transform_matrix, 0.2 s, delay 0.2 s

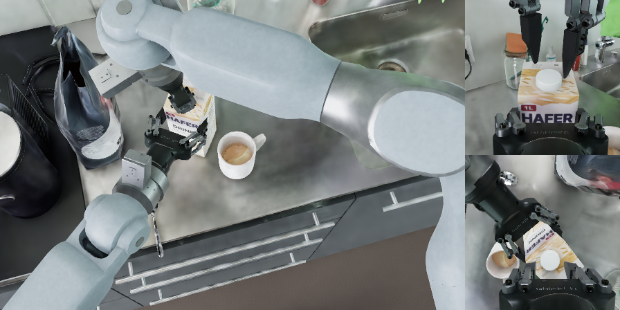R 604 -6 222, 18 -15 -97, 97 19 15, 43. L 619 -17 141, 72 -61 -35, -65 -76 0, 71. Camera 167 52 1002, 36 -13 -93, -33 -94 0
right matrix: -0.159 0.970 0.183 0.604 0.970 0.188 -0.151 -0.006 -0.181 0.154 -0.971 0.222; gripper: 0.043
left matrix: 0.266 -0.645 0.716 0.619 -0.224 -0.764 -0.605 -0.017 0.938 0.000 -0.347 0.141; gripper: 0.071

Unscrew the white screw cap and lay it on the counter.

right matrix: -0.159 0.970 0.185 0.607 0.970 0.188 -0.151 -0.008 -0.181 0.156 -0.971 0.207
left matrix: 0.266 -0.646 0.715 0.619 -0.224 -0.763 -0.606 -0.017 0.938 0.001 -0.348 0.141; gripper: 0.050
